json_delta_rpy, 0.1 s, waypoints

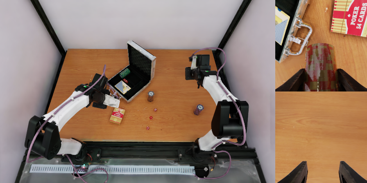R 437 -296 161, 68 3 -73, 6 -100 3, 39. L 275 186 110, 34 -14 -93, -91 21 -36, 40. Camera -178 1 952, 52 1 -85, 0 -100 -1

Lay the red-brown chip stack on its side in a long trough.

{"right": {"position": {"x": 0.9, "y": 0.0, "z": -0.6}, "rotation": {"roll": -0.2, "pitch": 0.3, "yaw": -0.3}, "grip": 0.45}, "left": {"position": {"x": 70.0, "y": -9.7, "z": 20.0}, "rotation": {"roll": -20.0, "pitch": 2.7, "yaw": 12.9}, "grip": 0.31}}
